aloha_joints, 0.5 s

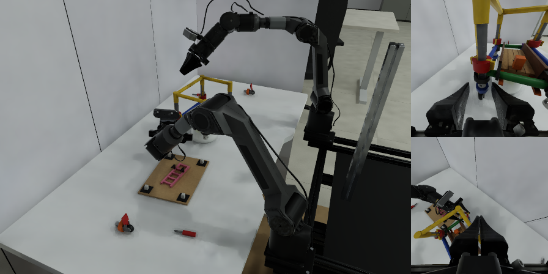R joints 23 105 -100 24 47 -33, 452 -64 249, 52 53 -67, 71 -71 -2, 0. L joints -11 127 -76 84 -58 -44, 441 37 68, 25 -91 -32, -96 -26 -1, 46. Camera -31 842 643, 34 -77 -55, -91 -41 0
[-0.193, 2.211, -1.333, 1.466, -1.020, -0.769, 0.47, 0.398, 1.833, -1.739, 0.422, 0.819, -0.584, 0.00]

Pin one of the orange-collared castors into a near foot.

[-0.103, 2.150, -1.288, 1.401, -0.909, -0.695, 0.48, 0.219, 1.770, -1.681, 0.393, 0.878, -0.560, 0.32]
